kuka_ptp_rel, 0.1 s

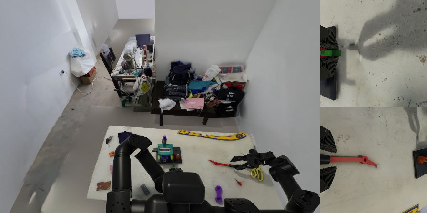R joints -39 -81 62 -72 -40 -23 72, 373 -422 49, 7 68 -73, 100 -10 0, 28. L joints -94 12 -127 -139 -51 53 -92, 301 -7 54, 49 5 -87, -10 100 0, 11. Camera -62 75 1182, 63 3 -77, 7 -100 1

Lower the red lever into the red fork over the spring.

R: PTP_REL {A1 0.33, A2 0.69, A3 0.21, A4 -0.36, A5 0.72, A6 0.39, A7 -1.35}
R: GRIP(28.3)
L: GRIP(0.0)
